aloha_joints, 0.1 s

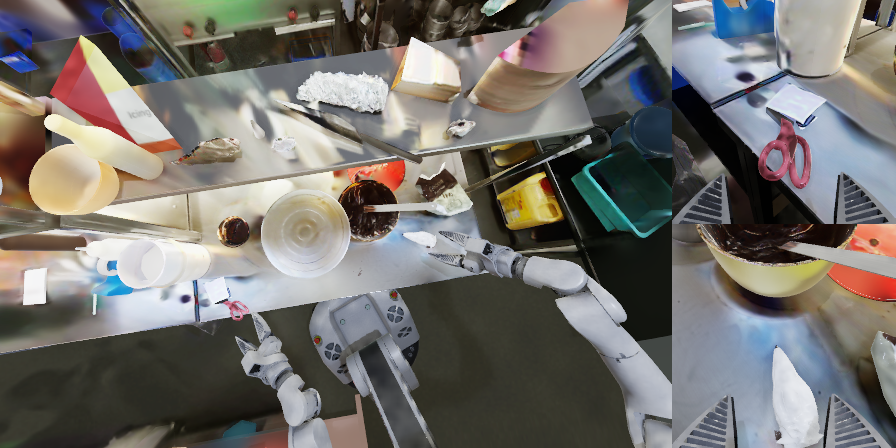R joints -103 -46 43 -128 22 -48 46, 341 -409 116, 48 28 -83, 53 -85 2, 76. L joints 87 -8 2 -132 -10 37 32, 426 324 66, 71 39 -59, 48 -88 0, 86. Camera 483 -86 920, 12 -6 -99, -50 -87 -1
[1.522, -0.140, 0.031, -2.305, -0.182, 0.641, 0.554, 0.72, -1.801, -0.798, 0.756, -2.235, 0.381, -0.831, 0.798, 0.63]

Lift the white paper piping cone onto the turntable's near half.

[1.521, -0.133, 0.034, -2.303, -0.186, 0.635, 0.557, 0.73, -1.778, -0.888, 0.728, -2.144, 0.368, -0.797, 0.849, 0.65]
